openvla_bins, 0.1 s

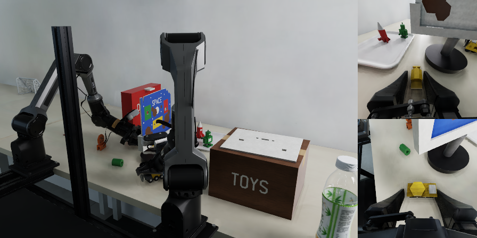R -78 174 962, -40 53 74, 82 -15 55, 77. L -132 94 1225, 88 47 -10, -27 31 -91, 39. Camera 491, 0 -95 -31

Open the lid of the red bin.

130 122 122 128 128 128 197 121 120 128 128 128 128 101
